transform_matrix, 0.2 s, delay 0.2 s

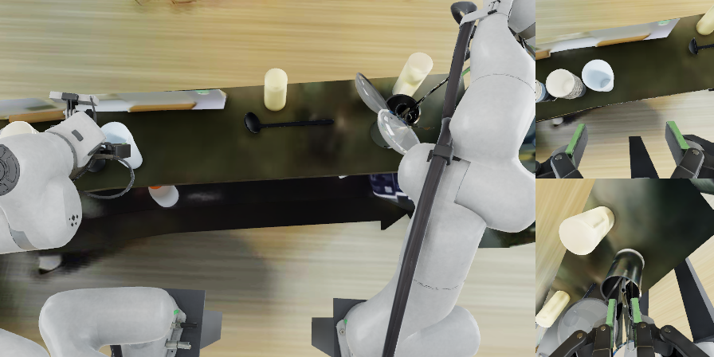R 666 -500 307, 2 26 -96, -71 -68 -20, 21. L 348 361 396, 49 0 -87, 0 -100 -1, 91. Camera 14 -11 1188, 33 1 -94, 5 -100 1
right matrix: 0.708 -0.706 0.015 0.666 -0.684 -0.680 0.265 -0.500 -0.177 -0.198 -0.964 0.307; gripper: 0.021
left matrix: 0.869 -0.002 0.494 0.348 -0.005 -1.000 0.004 0.361 0.494 -0.006 -0.869 0.396; gripper: 0.091

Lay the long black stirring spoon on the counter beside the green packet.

right matrix: 0.721 -0.693 -0.031 0.667 -0.652 -0.692 0.311 -0.493 -0.237 -0.204 -0.950 0.274; gripper: 0.022
